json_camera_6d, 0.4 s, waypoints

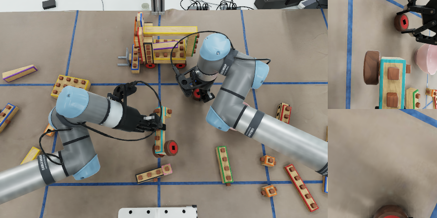R 141 -62 865, 0 35 94, -45 -84 31, 52. L -15 64 715, 70 27 66, 71 -27 -64, 32. Camera 805, 0 -35 -94
{"right": {"position": [0.141, -0.062, 0.865], "rotation": [-0.893, 0.422, -0.159, -0.451, -0.836, 0.313], "gripper": 0.052}, "left": {"position": [-0.015, 0.064, 0.715], "rotation": [-0.008, -0.924, 0.383, 0.714, -0.273, -0.644], "gripper": 0.032}}

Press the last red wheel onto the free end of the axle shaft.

{"right": {"position": [0.140, -0.063, 0.862], "rotation": [-0.893, 0.422, -0.156, -0.450, -0.838, 0.308], "gripper": 0.011}, "left": {"position": [-0.015, 0.065, 0.715], "rotation": [-0.007, -0.924, 0.382, 0.714, -0.273, -0.645], "gripper": 0.000}}
